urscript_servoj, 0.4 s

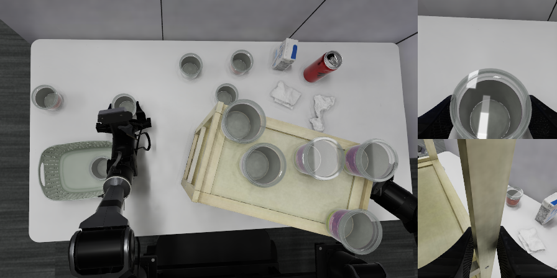R joints -1 69 -43 75 42 -96, 321 -168 274, 63 65 -42, 72 -69 0, 21. L joints 2 116 -50 -6 -27 7, 474 328 54, 80 7 -59, 9 -100 0, 67. Camera 307 189 935, 8 -11 -99, -2 -99 11
servoj([-0.0156, 1.2043, -0.7589, 1.3105, 0.7380, -1.6802]) # right
rq_move(201) # right
servoj([0.0290, 2.0204, -0.8688, -0.1119, -0.4748, 0.1148]) # left
rq_move(85) # left

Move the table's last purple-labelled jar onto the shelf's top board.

rq_move(214) # right
servoj([0.0382, 1.9424, -0.8825, -0.1341, -0.4034, 0.1346]) # left
rq_move(117) # left
